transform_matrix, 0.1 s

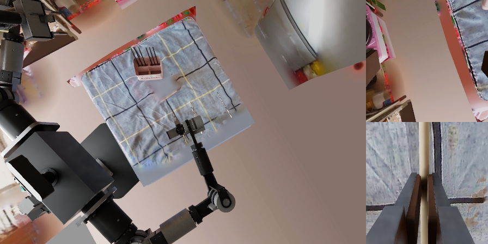R 474 -213 41, 0 0 -100, 94 -33 0, 4. L 431 459 416, 49 -6 -87, -52 -82 -24, 74. Camera 483 -229 1387, 2 3 -100, 71 -70 0
right matrix: 0.328 0.945 -0.003 0.474 0.945 -0.328 -0.003 -0.213 -0.004 -0.002 -1.000 0.041; gripper: 0.004
left matrix: 0.702 -0.519 0.488 0.431 -0.568 -0.821 -0.056 0.459 0.430 -0.238 -0.871 0.416; gripper: 0.074

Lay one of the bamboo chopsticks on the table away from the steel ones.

right matrix: 0.304 0.953 -0.003 0.439 0.953 -0.304 -0.003 -0.186 -0.004 -0.002 -1.000 0.046; gripper: 0.000
